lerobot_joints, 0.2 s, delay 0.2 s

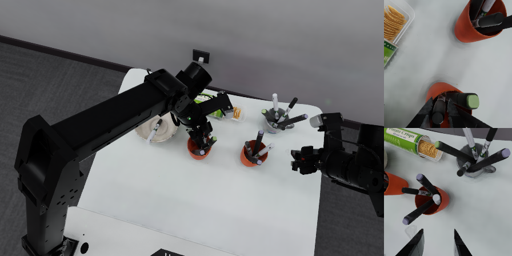R joints 3 86 63 -40 -23 -11, 349 -223 197, 36 42 -84, 37 -88 -29, 31. L joints -28 123 99 -49 24 27, 377 8 128, -3 -47 -88, -86 -45 26, 16. Camera 154 0 780, 32 7 -94, 22 -98 0
{"right_j1.pos": 2.8, "right_j2.pos": 86.5, "right_j3.pos": 62.8, "right_j4.pos": -40.4, "right_j5.pos": -23.4, "right_j6.pos": -10.9, "right_grip.pos": 35, "left_j1.pos": -28.0, "left_j2.pos": 123.4, "left_j3.pos": 98.6, "left_j4.pos": -48.8, "left_j5.pos": 23.8, "left_j6.pos": 26.7, "left_grip.pos": 18}

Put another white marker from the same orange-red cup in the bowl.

{"right_j1.pos": 6.4, "right_j2.pos": 105.3, "right_j3.pos": 83.8, "right_j4.pos": -57.6, "right_j5.pos": -24.5, "right_j6.pos": -17.1, "right_grip.pos": 34, "left_j1.pos": -28.0, "left_j2.pos": 124.1, "left_j3.pos": 99.3, "left_j4.pos": -49.3, "left_j5.pos": 22.8, "left_j6.pos": 26.3, "left_grip.pos": 5}
